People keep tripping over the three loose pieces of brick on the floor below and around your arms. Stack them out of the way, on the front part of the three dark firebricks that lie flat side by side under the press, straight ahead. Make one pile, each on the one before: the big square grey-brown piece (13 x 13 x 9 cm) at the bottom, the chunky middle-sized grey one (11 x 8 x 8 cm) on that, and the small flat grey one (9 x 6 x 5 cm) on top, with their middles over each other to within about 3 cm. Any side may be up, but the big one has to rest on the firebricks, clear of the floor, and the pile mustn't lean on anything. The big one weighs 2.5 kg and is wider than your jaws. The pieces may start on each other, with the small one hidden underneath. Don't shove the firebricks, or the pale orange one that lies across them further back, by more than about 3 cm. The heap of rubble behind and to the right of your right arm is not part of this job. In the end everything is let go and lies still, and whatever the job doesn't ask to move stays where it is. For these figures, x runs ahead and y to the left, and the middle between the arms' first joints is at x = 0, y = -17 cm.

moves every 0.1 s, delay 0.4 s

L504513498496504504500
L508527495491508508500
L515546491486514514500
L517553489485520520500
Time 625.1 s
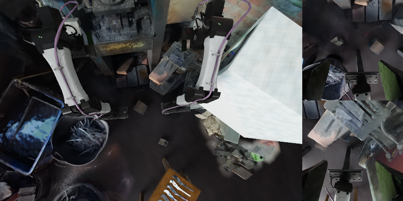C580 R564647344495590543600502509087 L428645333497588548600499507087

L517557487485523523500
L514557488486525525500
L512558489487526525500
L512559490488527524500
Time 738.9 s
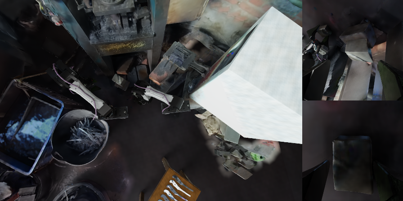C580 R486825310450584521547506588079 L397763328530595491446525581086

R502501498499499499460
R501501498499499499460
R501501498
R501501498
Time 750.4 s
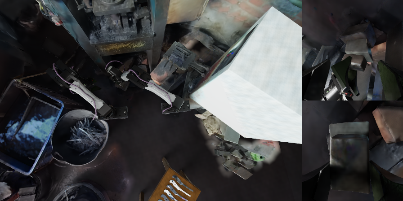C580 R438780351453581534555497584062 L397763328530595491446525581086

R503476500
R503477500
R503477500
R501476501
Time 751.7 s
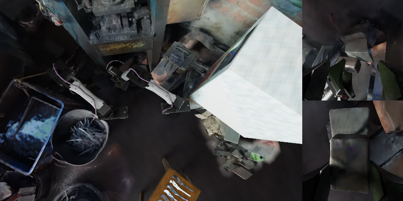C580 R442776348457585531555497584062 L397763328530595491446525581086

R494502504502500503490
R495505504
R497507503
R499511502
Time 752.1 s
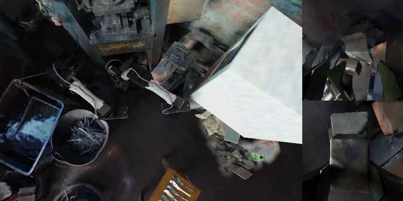C580 R441774349456584531555497584062 L397763328530595491446525581086

R501516501
R503518500
R504521499
R506526497
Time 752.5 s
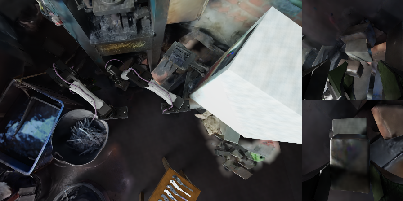C580 R439773350454582533555497584062 L397763328530595491446525581086

R508530496498500497490
R510534495498500497490
R512537494498500496490
R514540493497500495490
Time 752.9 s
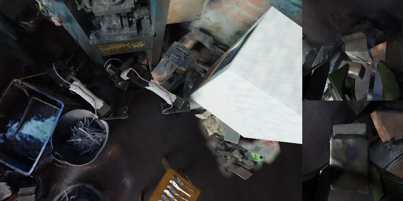C580 R437771351452581534555497584062 L397763328530595491446525581086

R514541493497500495490
R514540493498500496490
R515538493498500496490
R514538493498500496490
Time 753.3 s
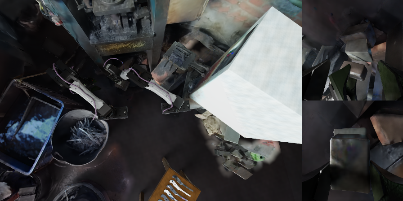C580 R436772352451580535555497584062 L397763328530595491446525581086

R514538493498500496490
R513539494498500496490
R513536494498500496490
R513533494498500496490
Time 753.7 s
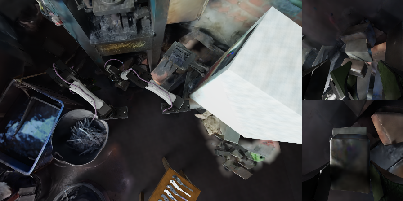C580 R436774352451580534555497584062 L397763328530595491446525581086

R513530494498500496490
R513530494498500496490
R513530494498500496490
R514530493498500496490
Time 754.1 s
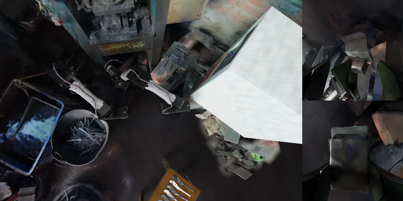C580 R436777352452581534555497584062 L397763328530595491446525581086

R515529493498500496490
R514523493498500496490
R513519494498500496490
R513518494498500496490
R513518493498500496490
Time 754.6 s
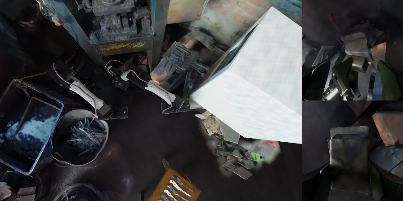C580 R436779352451580534555497584062 L397763328530595491446525581086

R513518493497500496490
R513518493497500496490
R513518493497500496526
R513518492497500495526
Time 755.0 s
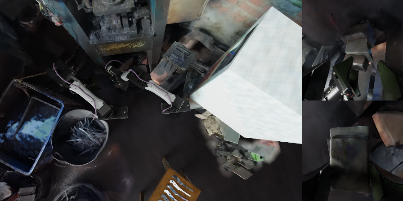C580 R436779352451580535555497584062 L397763328530595491446525581086

R513518492497500495524
R516517489496500494500
R514514490497500494500
R512510491497500495500
R512509491497500495500
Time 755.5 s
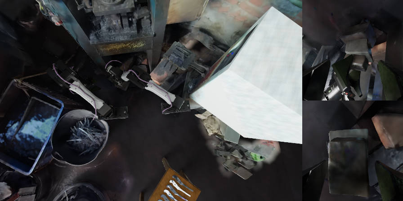C580 R435780353450579536555498583086 L397763328530595491446525581086

R507496493498500497500
R501482495500499499500
R502468494
R500451495502499502500
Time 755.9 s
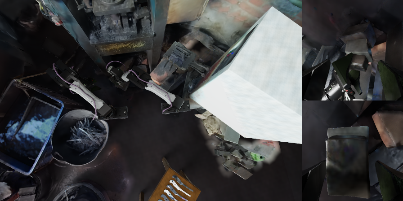C580 R436782353450579535555497583087 L397763328530595491446525581086

R498431497503499505500
R495419499505500508500
R500424498506500509500
R506435495506500509500
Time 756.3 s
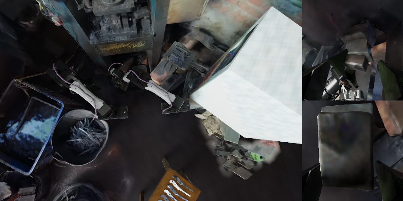C580 R444786348456584532555497583087 L397763328530595491446525581086

R504452498506500508500
R508463496505501508500
R511468497506502509500
R509468499506502509500
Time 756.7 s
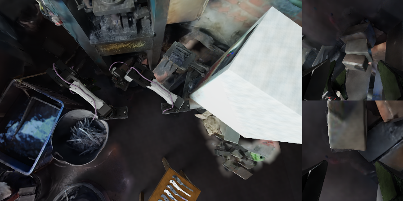C580 R451771343457585531555497583087 L397763328530595491446525581086

R508467502507503510500
R508465505507503511500
R506466506507503511500
R505468507507503510500
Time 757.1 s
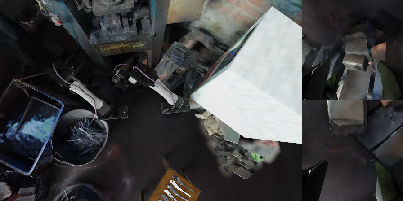C580 R462769337459586530555497583087 L397763328530595491446525581086

R501469507507503511500
R501470506507503510500
R499471507506503510500
R492472511506502510500
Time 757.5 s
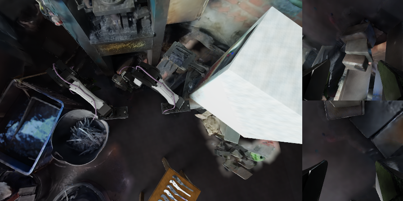C580 R472767333460586531557497582087 L397763328530595491446525581086

R490473512506502510500
R489474511506502509500
R491474509506502509500
R491475509505502508500
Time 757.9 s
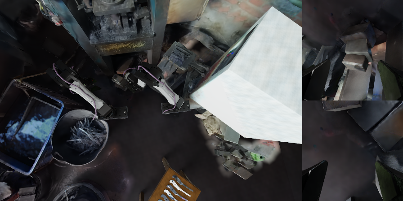C580 R479766330460586532558497582087 L397763328530595491446525581086

R491475510505502508500
R490475511506502508500
R491476510506502508500
R489477510505502508500
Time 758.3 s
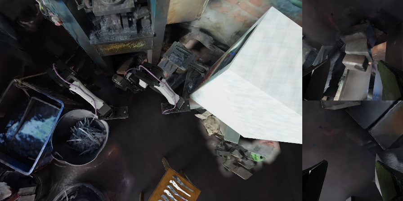C580 R481766329459585533559497581087 L397763328530595491446525581086

R486477512505502508500
R484476513505501509500
R484476513505501508500
R484477513505501508500
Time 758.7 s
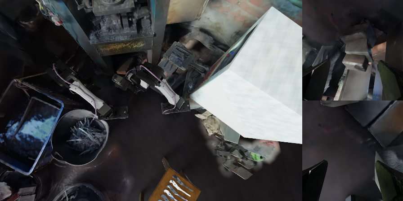C580 R484765328459585534559496581087 L397763328530595491446525581086

R484477512505501508500
R485480510504501507500
R491488507503501505500
R497496502
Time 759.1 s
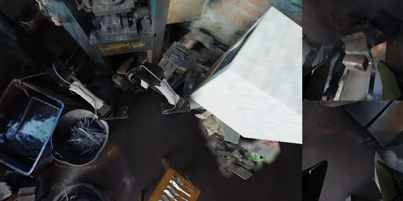C580 R484765328459584534559496580087 L397763328530595491446525581086

hold
R501502499
hold
hold
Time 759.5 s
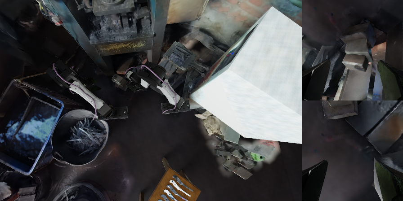C580 R479759332453580538560497580087 L397763328530595491446525581086

hold
hold
hold
hold
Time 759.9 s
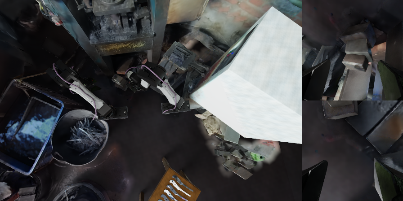C580 R480759331453580538560497580087 L397763328530595491446525581086

hold
hold
hold
hold
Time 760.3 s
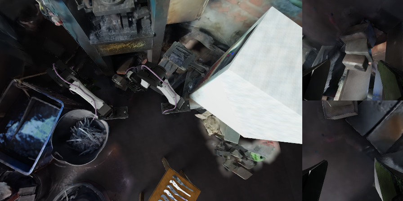C580 R480759331453580538560497580087 L397763328530595491446525581086

hold
hold
hold
hold
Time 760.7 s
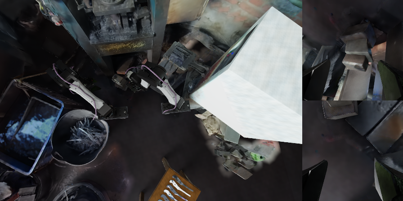C580 R480759331453580538560497580087 L397763328530595491446525581086

done
